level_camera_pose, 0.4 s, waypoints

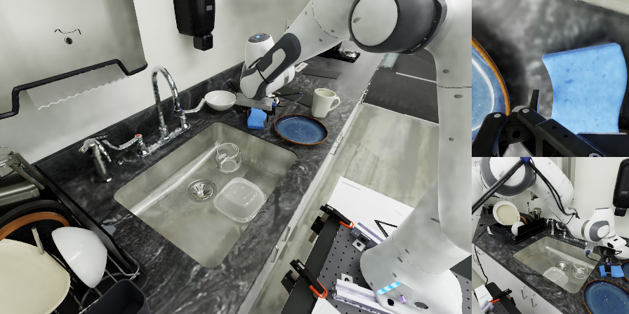R 118 516 845, 11 97 23, -94 2 35, 87. Camera 543, 3 66 75, 100 -5 0
R530629461511597523406502535087

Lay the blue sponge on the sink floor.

R529630463509597524406500534088
